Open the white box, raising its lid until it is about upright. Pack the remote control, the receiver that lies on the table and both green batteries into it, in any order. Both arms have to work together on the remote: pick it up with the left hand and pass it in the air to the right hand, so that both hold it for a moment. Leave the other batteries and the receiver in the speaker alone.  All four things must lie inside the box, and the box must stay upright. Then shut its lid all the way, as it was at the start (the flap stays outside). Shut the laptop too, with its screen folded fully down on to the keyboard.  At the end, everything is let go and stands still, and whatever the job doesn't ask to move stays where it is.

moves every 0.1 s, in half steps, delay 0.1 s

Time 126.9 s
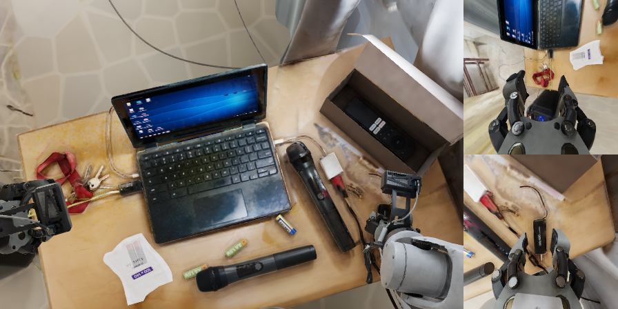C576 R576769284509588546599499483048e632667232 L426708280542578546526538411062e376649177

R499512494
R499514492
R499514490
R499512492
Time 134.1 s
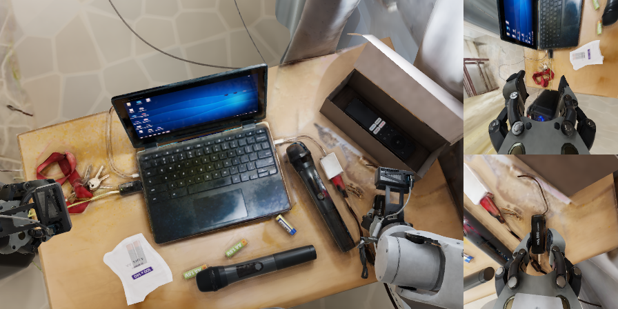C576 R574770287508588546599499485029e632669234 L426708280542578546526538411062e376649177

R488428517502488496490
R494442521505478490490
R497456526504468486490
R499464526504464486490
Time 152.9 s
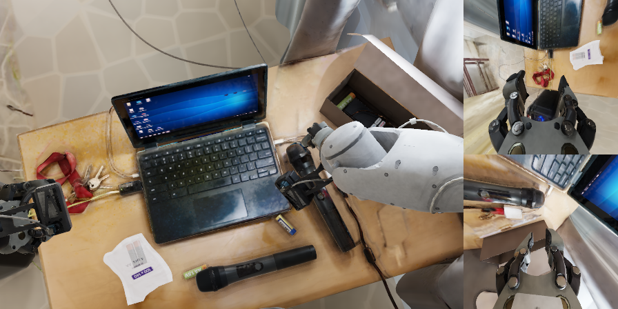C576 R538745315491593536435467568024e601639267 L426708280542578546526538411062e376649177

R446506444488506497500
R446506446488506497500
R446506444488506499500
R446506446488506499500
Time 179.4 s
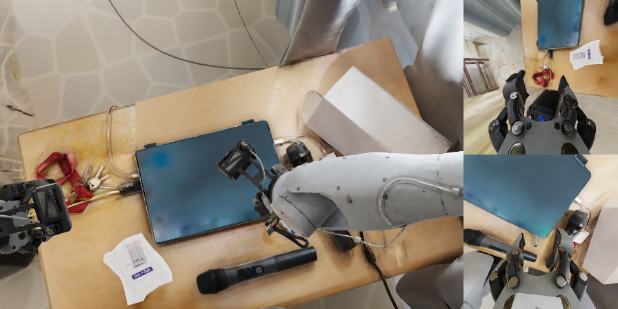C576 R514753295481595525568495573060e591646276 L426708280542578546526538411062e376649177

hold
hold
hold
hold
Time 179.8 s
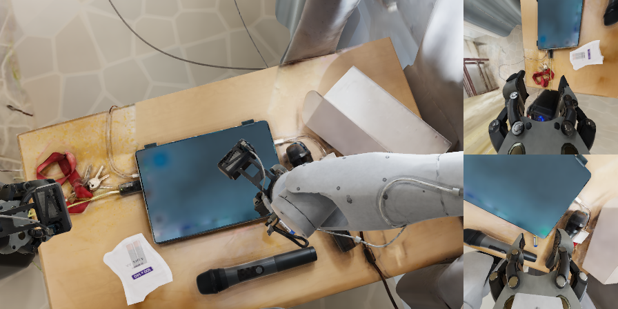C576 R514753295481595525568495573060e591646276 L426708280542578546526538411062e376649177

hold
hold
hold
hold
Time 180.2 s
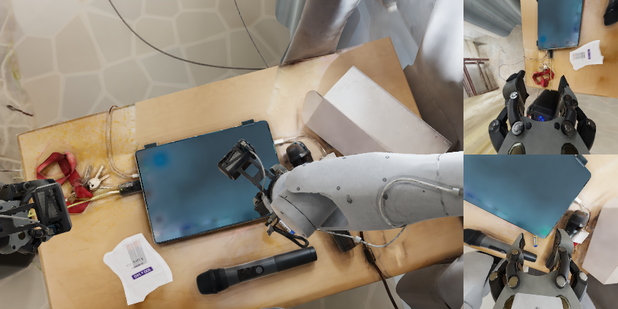C576 R514753295481595525568495573060e591646276 L426708280542578546526538411062e376649177

hold
hold
hold
hold
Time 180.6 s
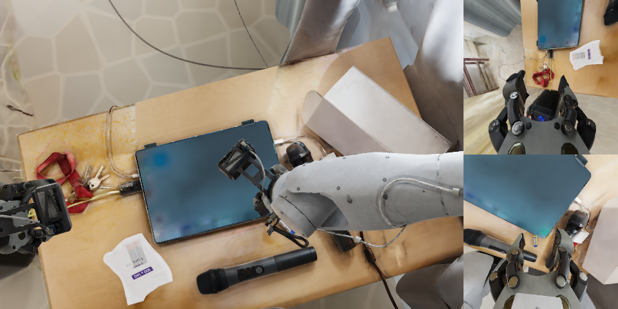C576 R514753295481595525568495574060e591646276 L426708280542578546526538411062e376649177

done
